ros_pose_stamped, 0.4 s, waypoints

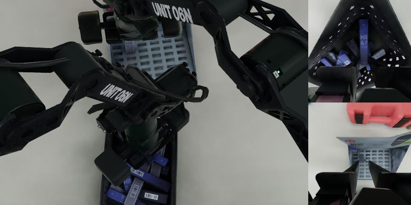R 454 19 117, 37 5 -93, 12 -99 -1, 24. L 221 -12 39, -11 -7 -99, 68 -74 -2, 18. Camera -13 -13 838, 40 -2 -92, -2 -100 1
right_pose: {position: {x: 0.4539, y: 0.0185, z: 0.1168}, orientation: {x: -0.980, y: -0.060, z: -0.188, w: 0.016}}
right_gripper: {position: 0.0239}
left_pose: {position: {x: 0.2210, y: -0.0119, z: 0.0391}, orientation: {x: 0.930, y: 0.362, z: -0.066, w: 0.012}}
left_gripper: {position: 0.0177}

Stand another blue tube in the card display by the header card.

right_pose: {position: {x: 0.4316, y: -0.0254, z: 0.1554}, orientation: {x: -0.981, y: -0.022, z: -0.185, w: 0.062}}
right_gripper: {position: 0.0331}
left_pose: {position: {x: 0.2211, y: -0.0119, z: 0.0391}, orientation: {x: 0.931, y: 0.360, z: -0.066, w: 0.006}}
left_gripper: {position: 0.0000}
